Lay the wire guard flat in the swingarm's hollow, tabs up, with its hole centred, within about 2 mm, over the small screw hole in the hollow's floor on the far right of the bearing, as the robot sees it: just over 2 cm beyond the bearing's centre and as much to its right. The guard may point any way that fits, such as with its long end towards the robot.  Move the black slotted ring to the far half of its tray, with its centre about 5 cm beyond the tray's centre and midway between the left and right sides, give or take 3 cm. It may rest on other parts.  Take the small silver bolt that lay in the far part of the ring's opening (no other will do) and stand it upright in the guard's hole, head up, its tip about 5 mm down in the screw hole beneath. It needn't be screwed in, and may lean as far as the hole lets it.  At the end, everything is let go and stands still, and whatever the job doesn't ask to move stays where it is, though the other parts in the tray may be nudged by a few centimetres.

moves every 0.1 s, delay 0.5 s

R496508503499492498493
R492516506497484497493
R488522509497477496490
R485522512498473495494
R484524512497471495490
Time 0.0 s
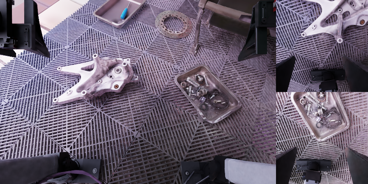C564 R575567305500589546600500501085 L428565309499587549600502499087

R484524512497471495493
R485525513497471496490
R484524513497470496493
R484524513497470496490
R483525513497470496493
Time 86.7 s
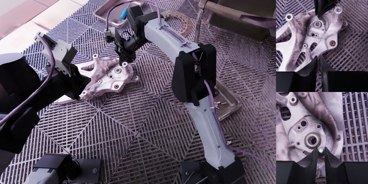C564 R477627348424564489491506599011 L457593309542541581589500455005

R500495501
R500495501
R500495502
R500495502
R500495501
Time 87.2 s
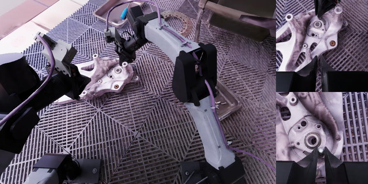C564 R477627348424564489491506599011 L457593309542541581589500455005

R500495501
R500496501
R500496501
R500497501
R500498501
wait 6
R499499502
R499499503
R499499503
R500503502
R501507501
R501508500
R500508500
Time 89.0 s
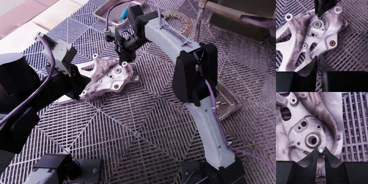C564 R477625348424564490491505600011 L457593309542541581589500455005

R500508500
R500508500
R500508500
R500507500
R500507500
R500507500
R500508499
R500507499
R500503499
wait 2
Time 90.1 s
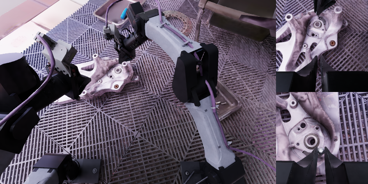C564 R477625349424564491491504600011 L457593309541541581589500455005

hold
R501500499
R501500498499500499490
R501501498
hold
R500501500
R500502500
R501503500
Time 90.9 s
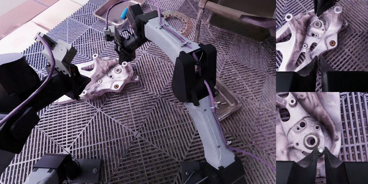C564 R477626348424564490491506599011 L457593309541541581589500455005

R501505500
R501506500499500499490
R501507498
R501506499
R501505499
R501505499
R501505499
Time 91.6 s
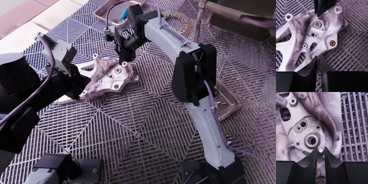C564 R477626348424564490491506599011 L457593309541541581589500455005

R501505499
R501505499
R501505499
R501505499
R501504499
R501504499
R501504499
R501504499
R500500500500500500490
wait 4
R500500499
hold
R501500498
R500499499500500500490
R501500499
hold
hold
hold
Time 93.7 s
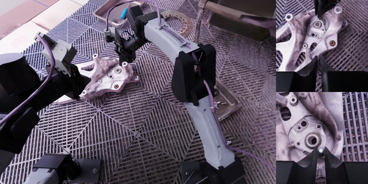C564 R477627348424564489491507599011 L457593309541541581589500455005

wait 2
R501498499
R501497500
R501497501
R501497502502501499490
R501497503
R502498501
R502497502
R502498502
R502497502
R502497502
R502497502
